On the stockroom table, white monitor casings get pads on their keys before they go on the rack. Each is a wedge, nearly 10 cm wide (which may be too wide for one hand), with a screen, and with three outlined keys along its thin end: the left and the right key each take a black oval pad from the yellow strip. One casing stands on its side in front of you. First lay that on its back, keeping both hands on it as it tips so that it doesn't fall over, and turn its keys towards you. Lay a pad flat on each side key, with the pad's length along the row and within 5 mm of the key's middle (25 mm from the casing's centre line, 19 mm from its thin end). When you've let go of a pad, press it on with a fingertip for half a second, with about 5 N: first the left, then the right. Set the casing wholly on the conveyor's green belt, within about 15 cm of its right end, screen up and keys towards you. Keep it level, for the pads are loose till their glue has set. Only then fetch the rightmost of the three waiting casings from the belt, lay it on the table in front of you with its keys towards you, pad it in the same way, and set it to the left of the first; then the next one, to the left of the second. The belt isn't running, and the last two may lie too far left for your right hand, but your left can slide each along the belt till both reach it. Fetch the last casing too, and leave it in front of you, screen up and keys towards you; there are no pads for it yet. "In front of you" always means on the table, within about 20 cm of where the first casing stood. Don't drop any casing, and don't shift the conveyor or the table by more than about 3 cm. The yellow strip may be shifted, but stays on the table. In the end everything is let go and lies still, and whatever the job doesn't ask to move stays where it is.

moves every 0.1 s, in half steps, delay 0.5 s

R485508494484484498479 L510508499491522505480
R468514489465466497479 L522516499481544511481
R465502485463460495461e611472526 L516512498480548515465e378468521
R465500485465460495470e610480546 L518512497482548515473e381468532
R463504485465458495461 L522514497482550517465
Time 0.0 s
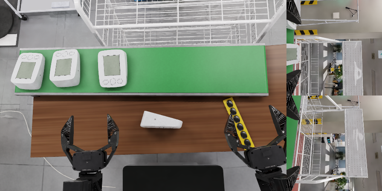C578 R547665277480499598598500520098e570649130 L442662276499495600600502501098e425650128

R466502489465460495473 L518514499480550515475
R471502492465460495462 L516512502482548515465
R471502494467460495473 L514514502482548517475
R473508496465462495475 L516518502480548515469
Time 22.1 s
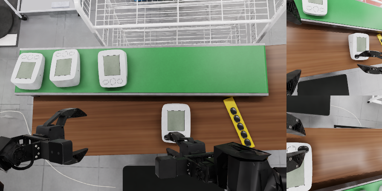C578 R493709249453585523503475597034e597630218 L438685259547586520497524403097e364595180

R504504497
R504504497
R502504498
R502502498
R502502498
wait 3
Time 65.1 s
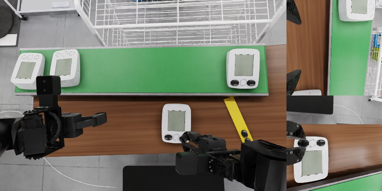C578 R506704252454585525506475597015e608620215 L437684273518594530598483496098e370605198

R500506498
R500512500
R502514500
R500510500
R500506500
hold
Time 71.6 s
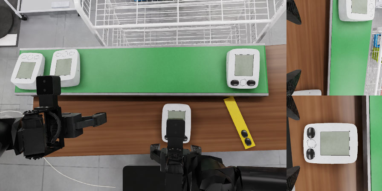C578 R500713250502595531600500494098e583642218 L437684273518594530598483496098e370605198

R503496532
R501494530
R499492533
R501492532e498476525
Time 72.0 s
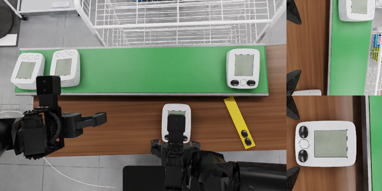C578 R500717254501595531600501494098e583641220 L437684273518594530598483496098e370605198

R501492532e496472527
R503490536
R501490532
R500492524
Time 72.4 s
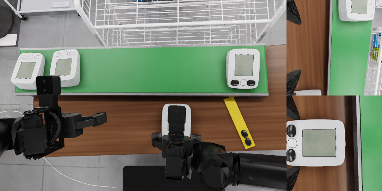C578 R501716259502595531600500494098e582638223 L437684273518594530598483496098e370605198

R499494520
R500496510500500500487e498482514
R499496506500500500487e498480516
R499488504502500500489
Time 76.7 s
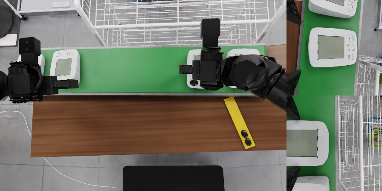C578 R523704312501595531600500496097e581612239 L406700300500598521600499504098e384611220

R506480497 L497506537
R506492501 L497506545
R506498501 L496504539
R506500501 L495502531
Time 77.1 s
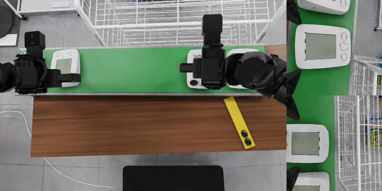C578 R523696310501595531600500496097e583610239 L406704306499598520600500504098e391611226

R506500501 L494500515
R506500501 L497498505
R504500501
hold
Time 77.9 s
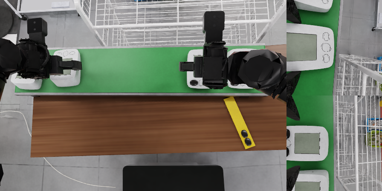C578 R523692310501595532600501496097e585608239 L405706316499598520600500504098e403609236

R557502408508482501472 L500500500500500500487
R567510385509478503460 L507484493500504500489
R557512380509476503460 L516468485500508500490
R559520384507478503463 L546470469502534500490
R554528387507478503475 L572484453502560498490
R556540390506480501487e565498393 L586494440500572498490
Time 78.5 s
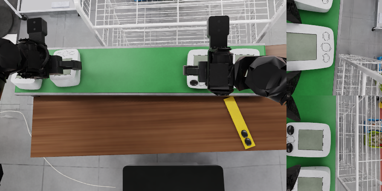C578 R528692305500594534600500500088e591607234 L405706317499598520600500504096e403609236

R554548389506480501495e555494393 L586494438500572500490
R550548399504484501500 L588492438500572500490
R543542409502486502500 L587492436500574500490
R527530437502490502500 L588492438500574498490
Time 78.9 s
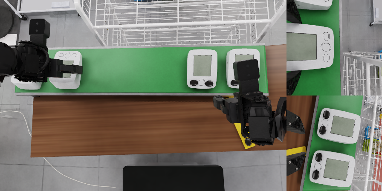C578 R542695283493591541599501516039e612606215 L410701312502598521599501487096e397607232

R518520457500494502500 L586494440500572498490
R503508479 L582498443500572500490
R500504490 L583498445500572500490
R496500499 L584502451500574498490
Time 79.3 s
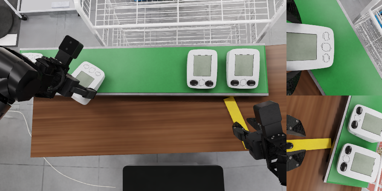C578 R553703264487588545596500529031e623604196 L427700299512598516579501439096e390604228

R496500499 L582502455500574498490
R496500499 L579506460498572500490
R496500499 L580508466498572500490e537504529
R496500499 L577510472500570500490e541510528
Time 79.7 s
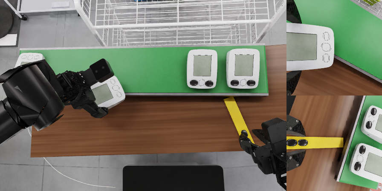C578 R557706257485588545595500532031e625601189 L443700288518598508538500407096e389600227

L578512470498568498490
L579512472498570500490
L575512476500570500490
L575510476500570500490
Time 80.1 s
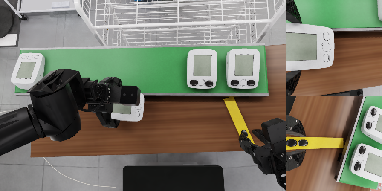C578 R557706257484588545595500533031e625601189 L460701279520598497484500401096e394596232

L573512477500570500490
L573514477498570500490e581528524
L570514479498568500490e586534519
L562520484500558498490
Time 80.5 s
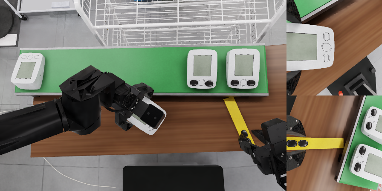C578 R557706257484588545595500533031e625601189 L476703273516598487437500423096e405598239

L549524491500552498490
L534528495498540500490
L524528496500528500490
L510524499500514500490e523538492
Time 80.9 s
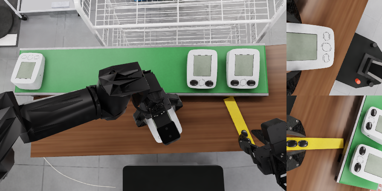C578 R556706257484588545594500533031e625601189 L493706268505598480404499471096e423602245

L504520497e505538491
L507514495
L504510497
L504506497
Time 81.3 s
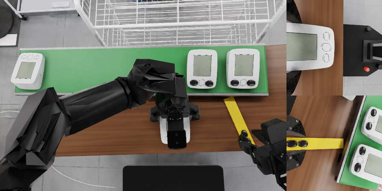C578 R556706257484588545594500533031e625601189 L501710266499598479400499500096e436607246

L506506497
L505504495500500498514e497518494
L505502495e493520493
L503502493
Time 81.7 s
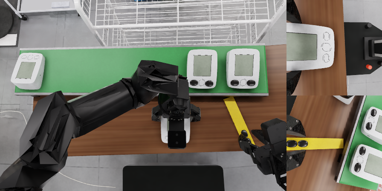C578 R556706257484588545594500533031e625601189 L501714266498598479400499504096e439612245

L504500497
hold
hold
hold
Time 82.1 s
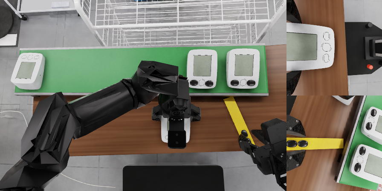C578 R556706257484588545594500533031e625601189 L501715267498598480400499504096e439613244

R500518502 L502480500
R500536502 L500464502
R504534497498500498500 L498442512
R504524497 L496432515500496500500
R504514499 L469442509501476494500e418488494
R504514497 L441456499500460490500e369496477
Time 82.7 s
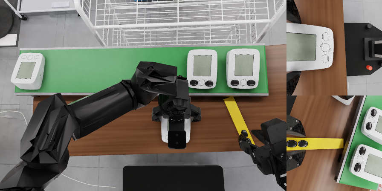C578 R556707257484588545594500533031e625601189 L502715266499598479400500504097e438614244

R504508499498500498481 L421468488498452486500
R504504499498500498481 L428468481498450484500
R504500501500500500486 L422472481498448486500
R505500503500502500494 L426474479500448486500
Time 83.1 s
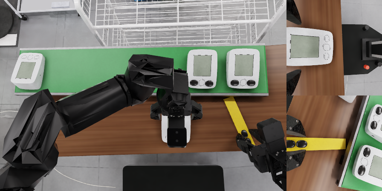C578 R556712257484588545594500533031e624604191 L500703267501598479400501500097e432610244

R498478502502498498500 L426476481500448486500
R488456500502492498500 L424476481498450486500
R445452500506472497500 L427478485498450486500
R413460499511454494507 L427480485498450486500e428494400
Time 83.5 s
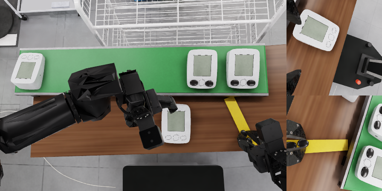C578 R556713257484588544594500534016e624604191 L484697267517597482407510463097e404608236

R388466495511444494500 L427484485498452486500e438492398
R388468493509444495500 L427486487500450486500
R388472495509444495500 L425486487500450488500
R390478494511444494500e459536563 L425486485498452488500
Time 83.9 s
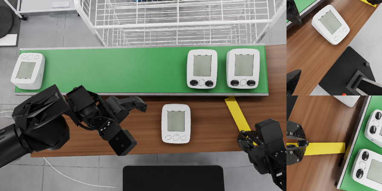C578 R552707256482588544591498542015e623604193 L466691264535594493434519428097e380605216

R390484494511444494500e451540564 L433488488499458490500
R389492488509446495500 L440492489499462492500
R391498490509446495500 L458494492499474494500
R394500492509444493500 L473498494497484496500
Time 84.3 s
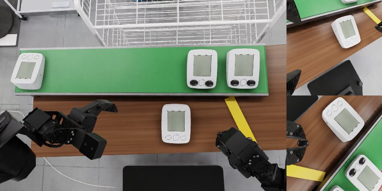C578 R533703255471587541570491571015e619607202 L453688262544590505462523410097e370602198

R414512495507454493500 L489500496498492498500
R431520500507464495500 L493502497
R468528503504482497500e472514516
R492528503e490516500
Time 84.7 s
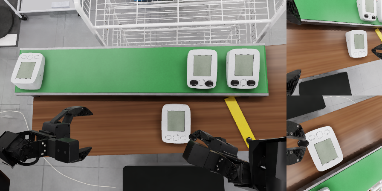C578 R510700253459585533536482592015e609614216 L440685260547586518492525403097e365597183

R504520499
R504508497
hold
hold
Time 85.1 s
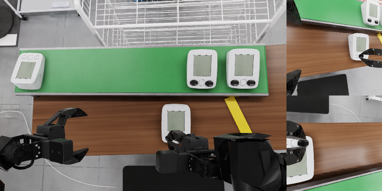C578 R494703253454585525506475597015e597616228 L438685260547586520497524403097e364595180

R502508498
R502514498498498498500
R504514497
R500510500
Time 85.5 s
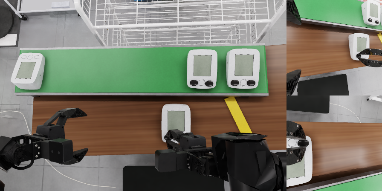C578 R493705253454585525505475597015e596618228 L438685259547586520497524403097e364595180

R500504502
hold
hold
hold
hold
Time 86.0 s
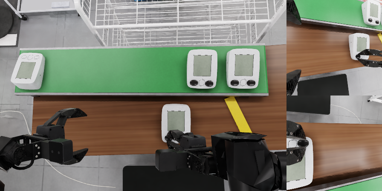C578 R494707253454586523504476597015e596618228 L438685259547586520497524403097e364595180

R500500500500500500521
R500500498500500500521
R498490498500500500516
R497480496500500500507
R493488483
R495504466
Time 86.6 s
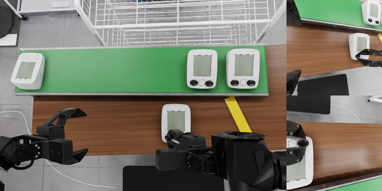C578 R494708253454586523504476597017e596618228 L438685259547586520497524403097e364595180

R497516470
R499518490
R501514504
R504512501
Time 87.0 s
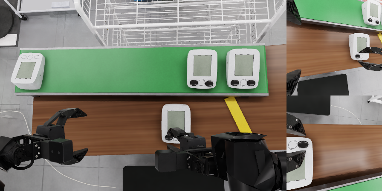C578 R494706252454586523504476597035e596618228 L438685259547586520497524403097e364595180

R504508497
R506508499
R506506499
R506506499
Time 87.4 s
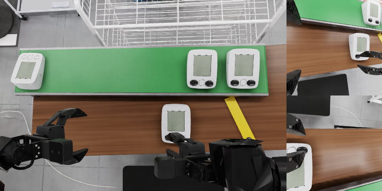C578 R493709249454586523504476597035e596620227 L438685259547586520497524403097e364595180

R506506499
R506506499
R506506499
R506506499
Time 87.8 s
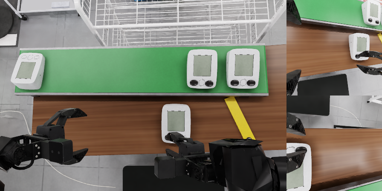C578 R492709249453585523504476597036e596620227 L438685259547586520497524403097e364595180

R506506499
R506506499
R506506499
R506506499
R506506499
R507484493
R506460489
R532456497498518502500
R562464509499534506500
R598486505493546505500
R608492506491552507500
R617496509491554507494
R616498505491554507494e566470401
R616502507491554507500e555466407
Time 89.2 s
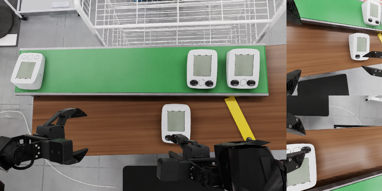C578 R498703247456586526513478597036e600618223 L438685259547586520497524403097e364595180

R616508503491554507500
R618512506491556505500
R618516506488554504500
R608514506492548503500
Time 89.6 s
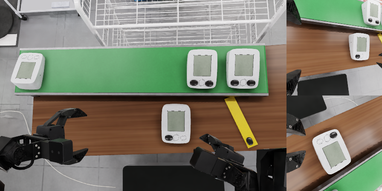C578 R520702249463586535549486586034e615613207 L438685259547586520497524403097e364595180

R596512508494544503500
R567510500494530503500
R543506502498518500500
R518502499498508500500
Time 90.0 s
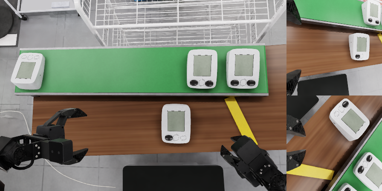C578 R543704250473587542579495561031e624605190 L438685259547586520497524403097e364595180

R508500499
R504498501
R503496504
R503496504
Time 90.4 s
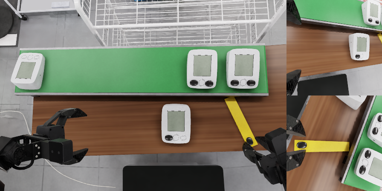C578 R559706251482588544593500538031e627598183 L438685259547586520497524403097e364595180

R501496504
hold
hold
hold
hold
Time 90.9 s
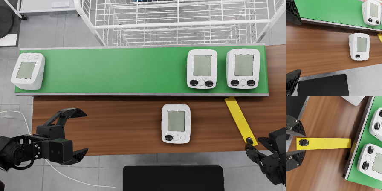C578 R561706251483589543593500536031e627598183 L438685259547586520497524403097e364595180

R496518501
R492536501502498500500
R493536497
R497524494
R498516498
R495514497
R497510496498500502481
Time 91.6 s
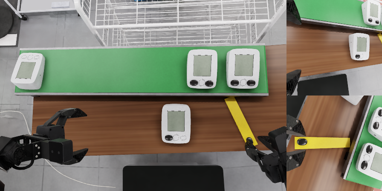C578 R561708252483588544593499536031e627599183 L438685259547586520497524403097e364595180

R497506496498500502481
R500504498500500500486
R498502498500500500494
R491480497500496500500
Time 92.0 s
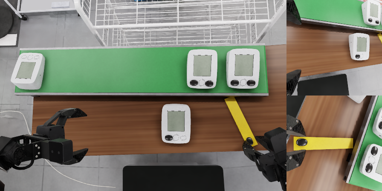C578 R560712252483588545593499537031e626601185 L438685259547586520497524403097e364595180

R483458496500490498500
R452452505507470495500
R423460510511454494500
R402466505512446496500
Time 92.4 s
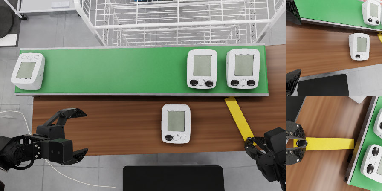C578 R560713252483588544593500537015e626602185 L438685259547586520497524403097e364595180

R400466507512446496507
R400472505511446494500
R400476507513444494500
R401484503511444494500
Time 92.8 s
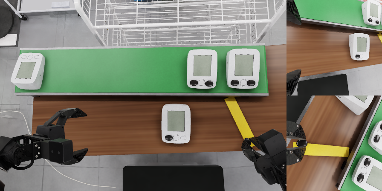C578 R554706250479588543586496550015e626601186 L438685259547586520497524403097e364595180

R403490501511444494500e460550557
R403496501511444494500e454548558
R400500497509446495500
R423512501507458495500
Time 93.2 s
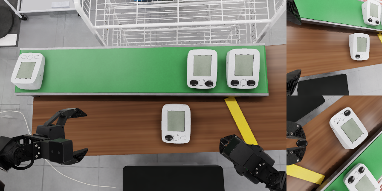C578 R532701251465586537555486582015e621609197 L438685259547586520497524403097e364595180

R447522508506470497500
R477526508502486498500
R495524505
R501514504
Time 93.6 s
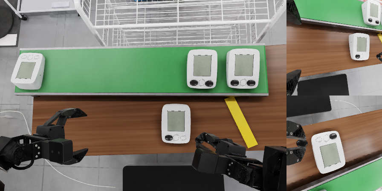C578 R515700251457585529522479595015e614616207 L438685259547586520497524403097e364595180

R498506498
hold
hold
hold
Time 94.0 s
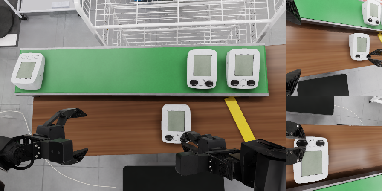C578 R506704252454585524504475597015e608619215 L438685259547586520497524403097e364595180

hold
R498506502
R499512504
R500514500
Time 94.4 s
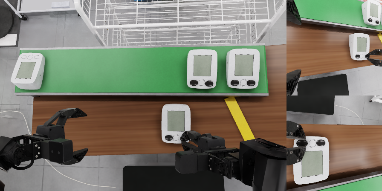C578 R506705252454586524504475597015e607620215 L438685259547586520497524403097e364595180

R500510500
R500506500
hold
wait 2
R500502500500500500521
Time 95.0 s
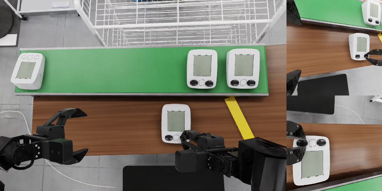C578 R506707253454586524504475597015e607620215 L438685259547586520497524403097e364595180

R500502500500500500521
R497490496500500500516
R495478497500500500507
R497488482
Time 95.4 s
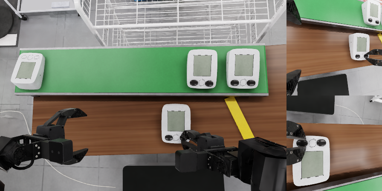C578 R506707253454585524504475597015e607620215 L438685259547586520497524403097e364595180

R499504468
R504518471
R505518491
R505514505
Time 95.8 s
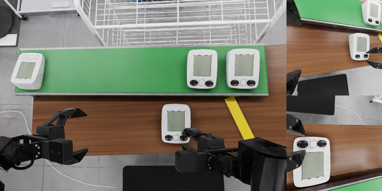C578 R506707252454586523504476597034e607621215 L438685259547586520497524403097e364595180

R506512501
R504508499
R506506499
R506506499
